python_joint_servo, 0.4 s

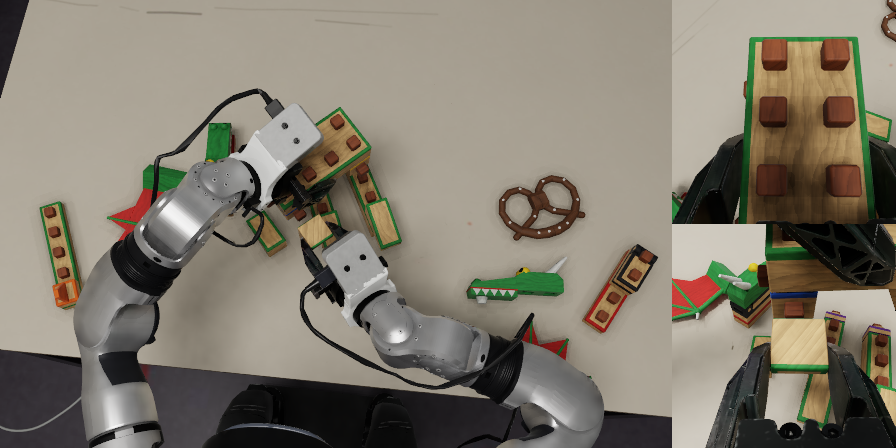R joints -64 -52 50 -31 87 29 -38, 315 11 173, 72 57 -39, 64 -77 5, 31. L joints -89 41 -37 14 -52 73 -20, 400 26 206, 55 -53 -65, -75 -66 -9, 64. Camera 99 -30 919, 30 3 -95, 9 -100 0
right.servo_j([-1.116, -0.909, 0.881, -0.545, 1.524, 0.515, -0.656])
right.gripper.move(0.031)
left.servo_j([-1.553, 0.711, -0.638, 0.250, -0.910, 1.273, -0.341])
left.gripper.move(0.064)

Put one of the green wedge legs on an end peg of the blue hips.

right.servo_j([-1.122, -0.907, 0.884, -0.534, 1.525, 0.520, -0.655])
right.gripper.move(0.000)
left.servo_j([-1.563, 0.714, -0.631, 0.242, -0.905, 1.262, -0.347])
left.gripper.move(0.022)
